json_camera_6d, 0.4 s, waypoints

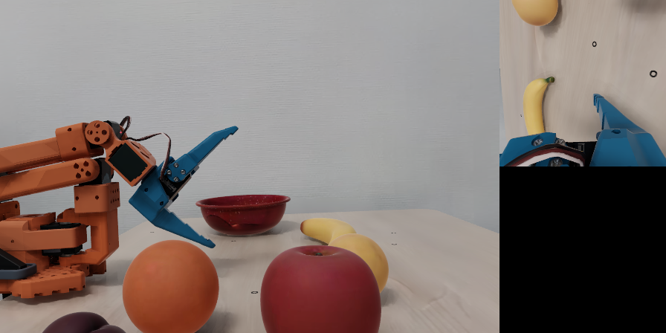R -39 68 476, 72 70 3, -69 71 -12, 116. Camera 138, -5 -100 -3
{"arm": {"position": [-0.039, 0.068, 0.476], "rotation": [0.107, -0.065, -0.992, -0.690, 0.713, -0.121], "gripper": 0.116}}

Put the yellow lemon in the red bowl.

{"arm": {"position": [-0.025, 0.068, 0.466], "rotation": [-0.025, 0.027, -0.999, -0.708, 0.706, 0.037], "gripper": 0.106}}
